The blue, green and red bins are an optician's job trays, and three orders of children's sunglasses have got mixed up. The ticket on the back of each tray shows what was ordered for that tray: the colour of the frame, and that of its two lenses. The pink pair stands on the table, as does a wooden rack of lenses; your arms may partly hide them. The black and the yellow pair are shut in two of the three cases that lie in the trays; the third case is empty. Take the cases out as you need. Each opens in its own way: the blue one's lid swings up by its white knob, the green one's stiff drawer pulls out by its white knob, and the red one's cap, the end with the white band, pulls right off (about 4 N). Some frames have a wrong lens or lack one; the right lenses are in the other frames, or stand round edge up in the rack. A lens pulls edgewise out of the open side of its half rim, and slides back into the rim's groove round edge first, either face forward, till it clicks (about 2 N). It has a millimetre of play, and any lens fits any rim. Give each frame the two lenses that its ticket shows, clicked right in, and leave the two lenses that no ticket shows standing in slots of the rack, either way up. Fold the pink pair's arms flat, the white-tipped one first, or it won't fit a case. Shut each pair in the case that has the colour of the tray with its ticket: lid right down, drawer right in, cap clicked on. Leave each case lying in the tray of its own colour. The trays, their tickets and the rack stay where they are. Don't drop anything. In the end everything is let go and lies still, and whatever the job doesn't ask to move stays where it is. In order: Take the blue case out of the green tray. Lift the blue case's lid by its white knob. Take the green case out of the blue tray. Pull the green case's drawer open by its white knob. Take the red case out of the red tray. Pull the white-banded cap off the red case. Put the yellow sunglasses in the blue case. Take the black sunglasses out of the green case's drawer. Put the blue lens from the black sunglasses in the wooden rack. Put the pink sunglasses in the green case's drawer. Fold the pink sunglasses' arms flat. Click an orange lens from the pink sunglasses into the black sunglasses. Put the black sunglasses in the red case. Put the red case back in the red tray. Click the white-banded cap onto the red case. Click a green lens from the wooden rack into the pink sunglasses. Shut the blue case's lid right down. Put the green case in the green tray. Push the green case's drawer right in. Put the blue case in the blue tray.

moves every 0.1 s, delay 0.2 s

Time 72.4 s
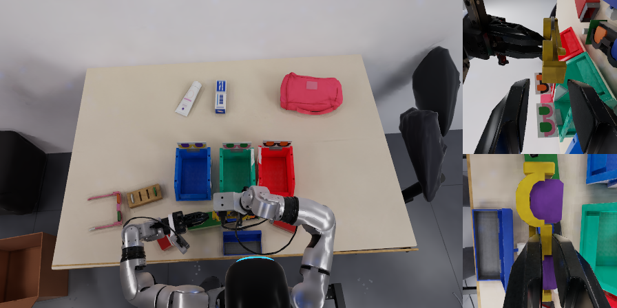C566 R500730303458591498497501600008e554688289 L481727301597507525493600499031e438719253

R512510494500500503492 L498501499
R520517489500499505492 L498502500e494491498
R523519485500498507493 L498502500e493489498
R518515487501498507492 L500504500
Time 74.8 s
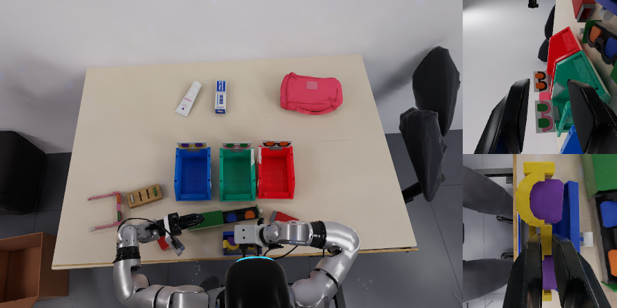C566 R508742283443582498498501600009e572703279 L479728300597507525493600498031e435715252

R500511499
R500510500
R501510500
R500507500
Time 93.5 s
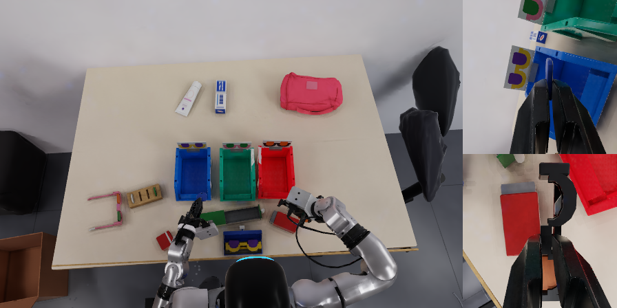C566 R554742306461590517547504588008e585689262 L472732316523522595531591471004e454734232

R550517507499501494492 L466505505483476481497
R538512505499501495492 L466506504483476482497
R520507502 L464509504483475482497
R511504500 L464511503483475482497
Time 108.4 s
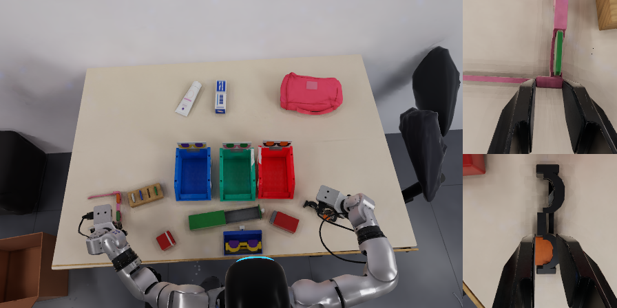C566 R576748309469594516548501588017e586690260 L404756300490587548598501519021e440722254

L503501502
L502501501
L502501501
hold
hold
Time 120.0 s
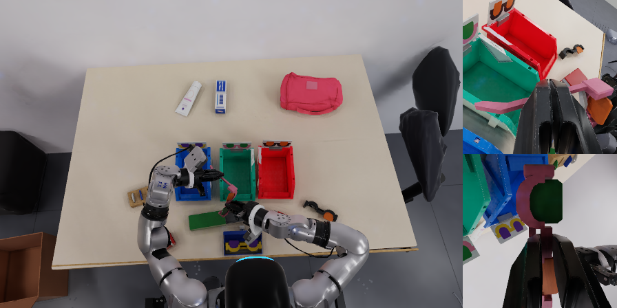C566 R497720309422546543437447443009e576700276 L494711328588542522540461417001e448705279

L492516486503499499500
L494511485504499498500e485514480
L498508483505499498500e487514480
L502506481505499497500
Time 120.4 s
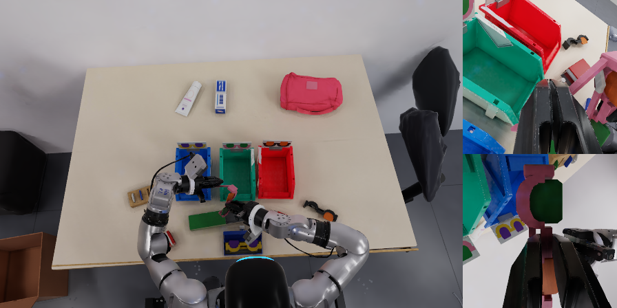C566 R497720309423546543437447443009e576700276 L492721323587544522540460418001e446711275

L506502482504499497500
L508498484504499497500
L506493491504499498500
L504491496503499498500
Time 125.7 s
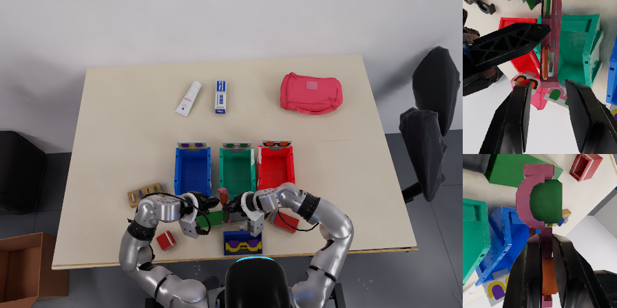C566 R494727307431573503440446441009e564690285 L489714310560572534420551533027e438704270

L499499504
L498499504
L498499503
L498500502
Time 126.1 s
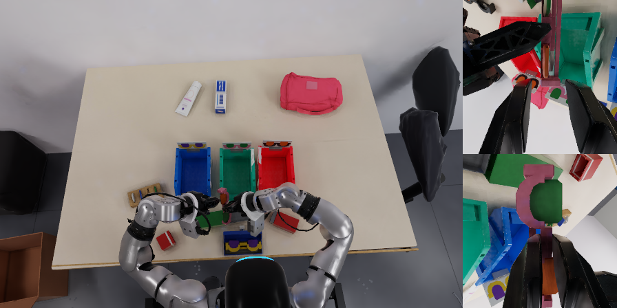C566 R494727307431573503440446441009e564690285 L489713310561572534421551534027e438704270

hold
hold
hold
hold
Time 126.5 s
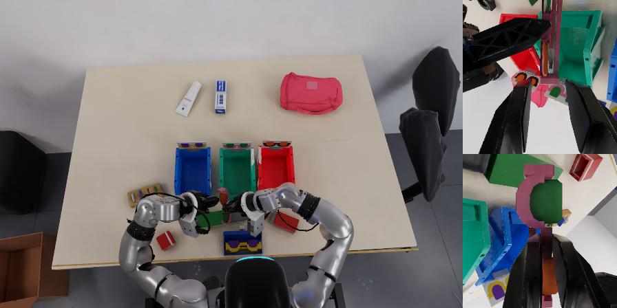C566 R494727307431573503440446441009e564690285 L488713311561571535421552533027e438704270

L506505500501501501484
L511508500502501502484
L512509499502502502491
L510510500
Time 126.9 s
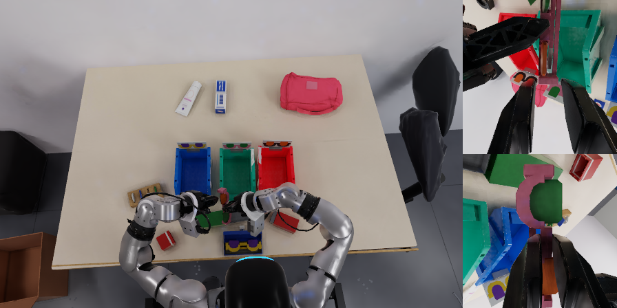C566 R494727307431573503440446441009e564690285 L490714311561571536421551533013e439705270

L508509501
L507508502
L507508502
L507508502
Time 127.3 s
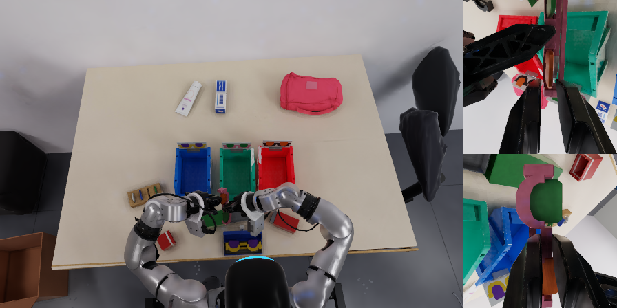C566 R494727307431573503440446441009e564690285 L492717311560571536420550534012e440707271

L507508502
L505506501
L504504500500501500488
L502502499500501500488
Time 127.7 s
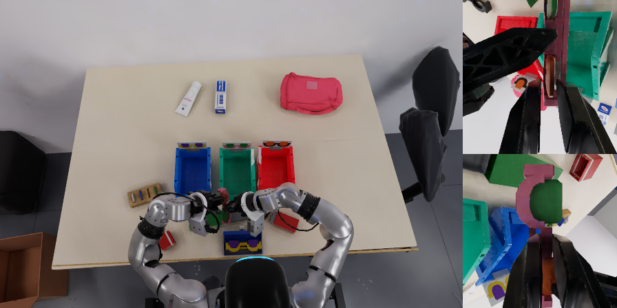C566 R494727307431573503440446441009e564690285 L494719313560571536420549534012e442709272

L502502499
L502501499
L502501499
L502501499
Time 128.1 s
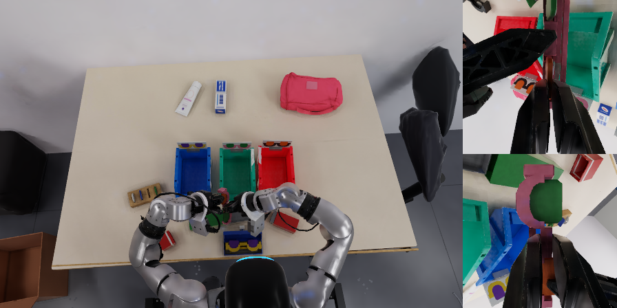C566 R495727307432573503440446441009e564690285 L494719313560571536420550534004e442709272

L502501499
L501501499
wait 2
L499498497
L496496495
L493493491
L490490489
R502501504 L487486485
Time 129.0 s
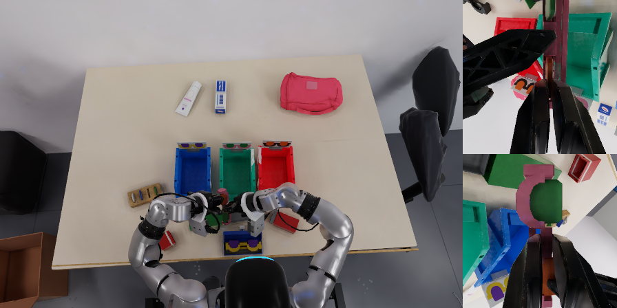C566 R494726306430572501442444441009e564690285 L493719312560572536420549535004e441708271

R505503506502503497492 L484483482
R502502502 L489488487
R501502498 L496491495
R500502497 L500495499
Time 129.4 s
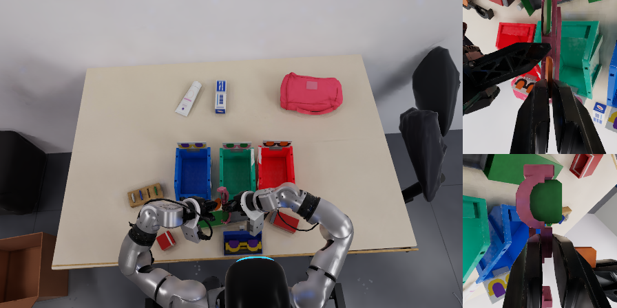C566 R494726308431572505439446442009e564690285 L489715306559572535420549535004e437705267

R500502497 L499497500
R500501498 L499497500
R500501498 L499497501
L499497501
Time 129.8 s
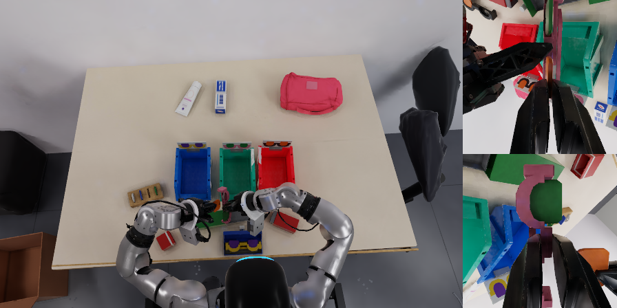C566 R494726308431572504439446442009e564690285 L489715306560572535421549536004e437705266

L499498501
hold
hold
hold
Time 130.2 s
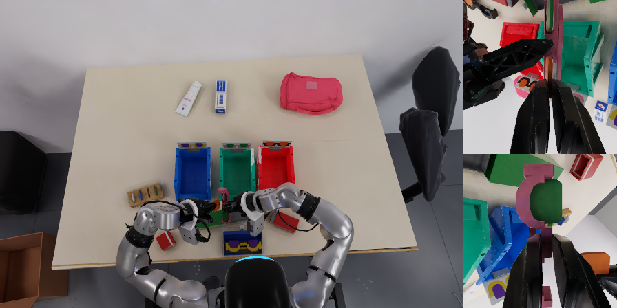C566 R494726307431573504440446442009e564690285 L489714306560571535421550535004e436705266

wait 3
R502501499495505500492 L497501500496494497497
R504502498490511499492 L494502500492489494497
R506503495483519499492 L491503501488483490497
R507505493479523499492 L490503501486479487497
R508506492477526499492 L489502501484476485497
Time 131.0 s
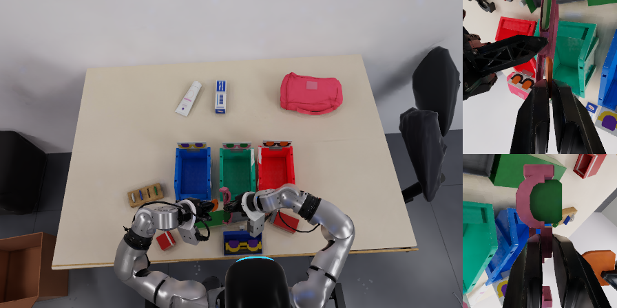C566 R496727307433574506432443453009e565690284 L486715306560571537420557521004e435705263

R507506492477526499492 L489501501484476485497
R508506492477526498492 L489500502485476485497
R508506492477526498492 L488500502485476485497
R509506491476527498492 L488500502485475485497
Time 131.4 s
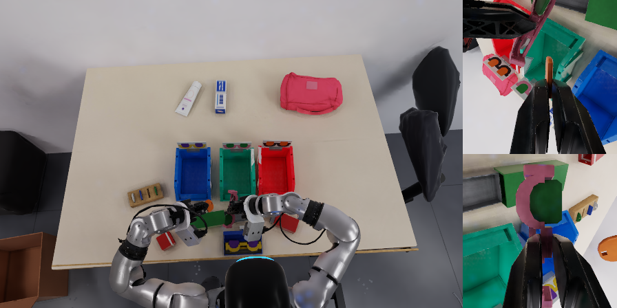C566 R499729305437577507423438486009e568691283 L482717307561569540429569489004e433707257

R509507491476527498492 L488501502485475485497
R509507492476527498492 L488502502484476485497
R509506492477526498492 L488502502484476485497e497498486
R510506492477527498492 L487503502484476485497e497498486
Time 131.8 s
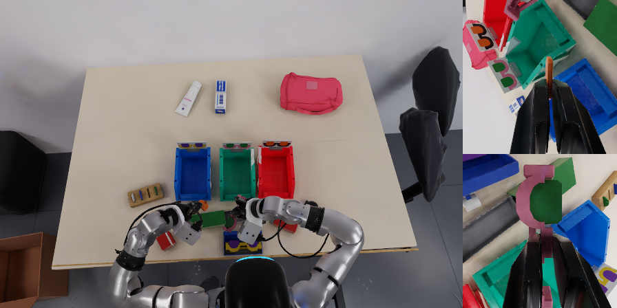C566 R503731302442581505424444533009e570691281 L477718308559566546454575452004e432708250

R510506492477527498492e501506499 L487503501484475485497
R510506492477527498492e500507500 L490501501488480488497
R509505493478526498492 L493501501491485491497
R509504492478526498492 L497501501495493495497
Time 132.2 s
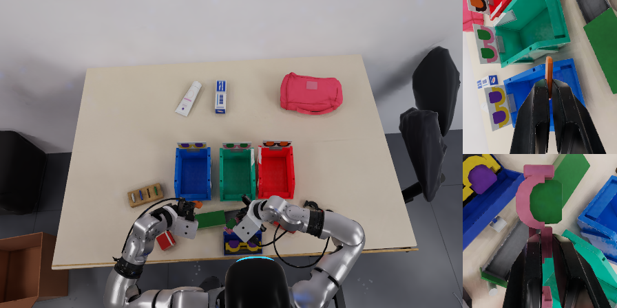C566 R506733300446584502440460569009e571692281 L472719308557565551485569429004e431708246

R509506492477526498492 L499502500498497498497
R509506491477526498492 L500502499
R509506492477526498492 L499502499
R507504494482521498492 L500502499
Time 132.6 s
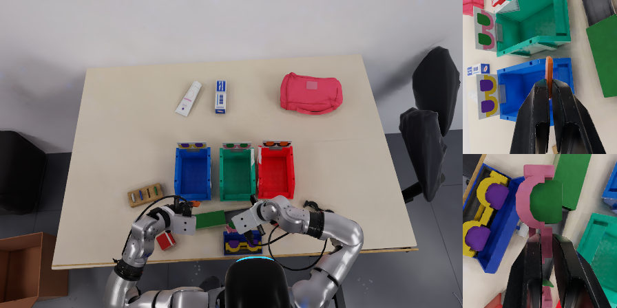C566 R509735298449586497461480590009e570693281 L471719308556565552492566426004e431708246

R505503496486516498492
R503502497492508499492
R501501498496504500492
hold
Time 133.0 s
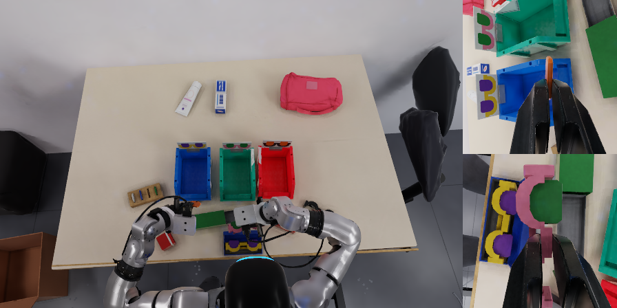C566 R511736296450586492484500599009e570694282 L471719308557564552492566426004e431708245

hold
hold
hold
hold
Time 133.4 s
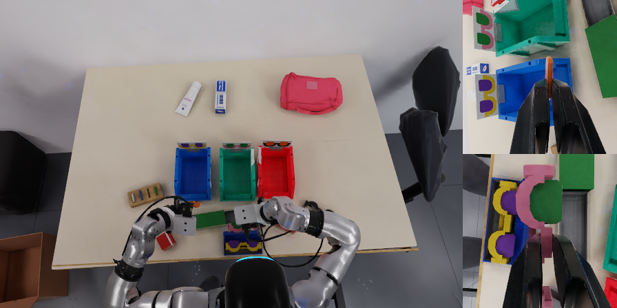C566 R511736296450586492485501599009e569695282 L471719308556565552492566426004e431709245

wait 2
R497500515499499503492
R494500529499499505492
R495501531501499504492
R497506529502499503492
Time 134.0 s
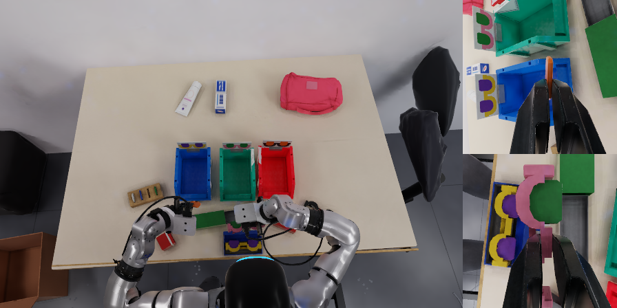C566 R510736297448584489484503599009e569695282 L471719308556564552492566426004e431709245

R498509525501499503492
R498510524501500503492
R500507516
R501509508
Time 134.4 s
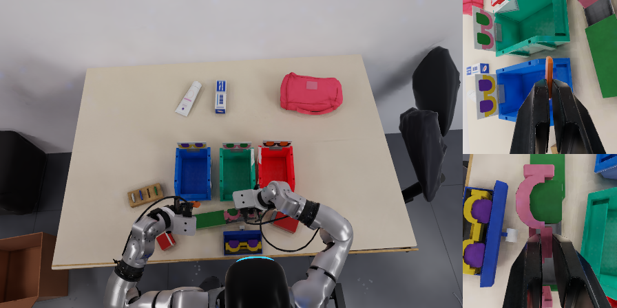C566 R508739307442581488484503599009e566697284 L471719308556564552492566426004e431709245

R501511503
R501512502
R501510503
R501509502
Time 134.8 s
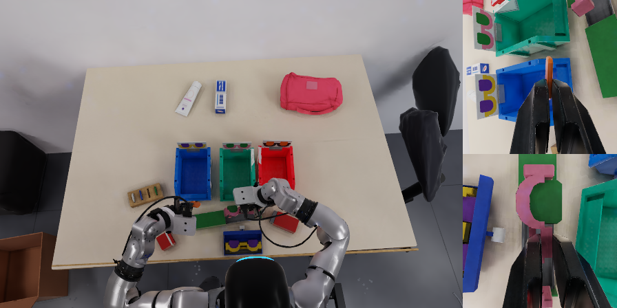C566 R508742309442580488484504599009e564699285 L471719308556564552492566426004e431709245

R500508502
R500508501
R501507501
R501505501
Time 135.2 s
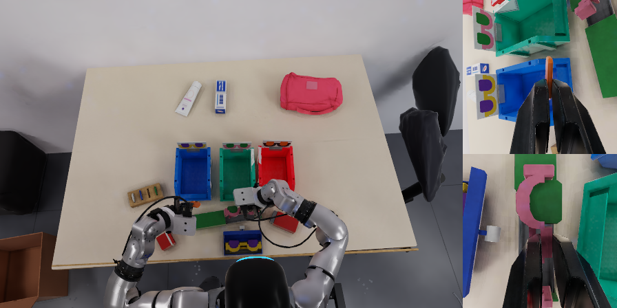C566 R508745309442581488485503599009e564701284 L471719308556564552492566426004e431709245

R500502502
hold
hold
hold
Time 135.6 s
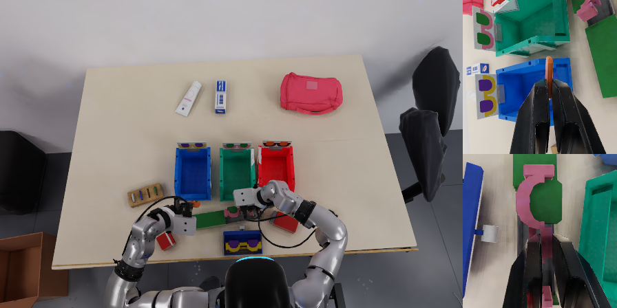C566 R508746309442581488485503599009e564702284 L471719308556564552492566426004e431709245

hold
hold
hold
R501503500
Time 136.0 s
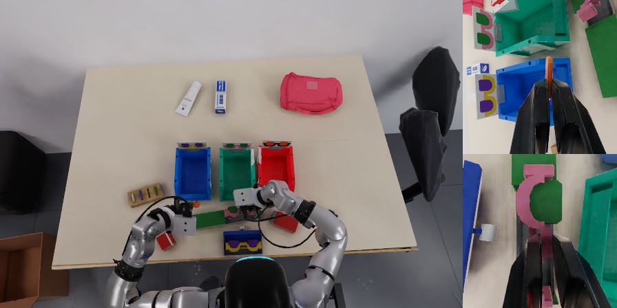C566 R508747310442581489484503599009e564702284 L471719308556564552492566426004e431709245

R501505500
R501508500501499500492
R502507500
R503507500500500498492
